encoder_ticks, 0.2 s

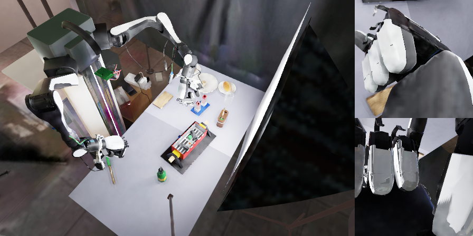R joints -85 -36 44 -21 64 -68, 257 -262 54, -27 19 -94, -58 -81 0, 39, tips 32 102 73, 35 37 78, 22 74 4, 40 70 -7, 51 71 -24. L joints 12 -53 74 136 -60 13, 473 224 121, 18 46 -87, -16 -86 -49, 39, tips 34 -101 84, 36 -35 86, 20 -70 21, 33 -71 6, 48 -69 -7. Camera 799 -554 1161, -28 49 -83, 87 50 0
1083,1636,2547,1810,2778,1272,39,32,102,73,35,37,78,22,74,4,40,70,-7,51,71,-24,2187,1448,2886,3595,1365,2196,39,34,-101,84,36,-35,86,20,-70,21,33,-71,6,48,-69,-7

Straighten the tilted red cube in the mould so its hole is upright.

1083,1636,2547,1810,2778,1272,46,32,101,73,35,37,78,22,74,4,40,70,-7,51,71,-24,2166,1401,2922,3652,1304,2191,45,34,-101,84,36,-36,85,20,-70,21,33,-71,6,48,-69,-7
